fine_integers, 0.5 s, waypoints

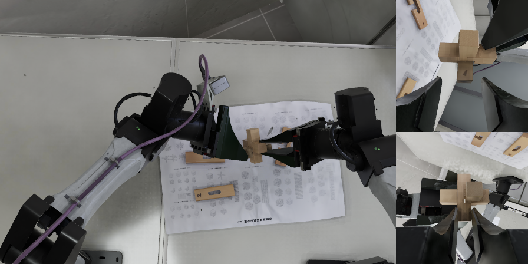R 269 -94 170, 11 71 -70, -93 -18 -33, 19. L 256 -32 152, -6 -93 -37, -22 -35 91, 54. Camera 146 42 1028, 17 1 -99, 4 -100 0
26863,-9417,17015,-19410,14004,4578,1893,25567,-3161,15245,19338,-2607,896,5383

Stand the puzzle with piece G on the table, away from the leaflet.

26862,-9415,17015,-19410,14003,4579,0,25883,-3726,15863,19111,-2766,1201,5385
